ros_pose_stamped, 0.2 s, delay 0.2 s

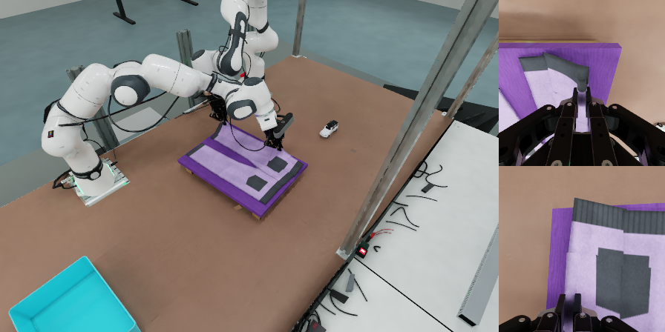R 519 136 148, 29 24 -93, 11 -97 -21, 12. L 200 94 142, 27 12 -95, -13 99 9, 12. Camera 1064 -630 1018, -47 49 -73, 72 69 0
right_pose: {position: {x: 0.5188, y: 0.1356, z: 0.1481}, orientation: {x: -0.981, y: -0.036, z: -0.150, w: 0.115}}
right_gripper: {position: 0.0116}
left_pose: {position: {x: 0.1996, y: 0.0937, z: 0.1423}, orientation: {x: -0.058, y: 0.987, z: 0.054, w: 0.141}}
left_gripper: {position: 0.0118}

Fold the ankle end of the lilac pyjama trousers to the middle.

right_pose: {position: {x: 0.5161, y: 0.0582, z: 0.2448}, orientation: {x: -0.976, y: -0.031, z: -0.139, w: 0.166}}
right_gripper: {position: 0.0001}
left_pose: {position: {x: 0.2122, y: 0.0261, z: 0.2282}, orientation: {x: -0.042, y: 0.984, z: 0.095, w: 0.147}}
left_gripper: {position: 0.0004}
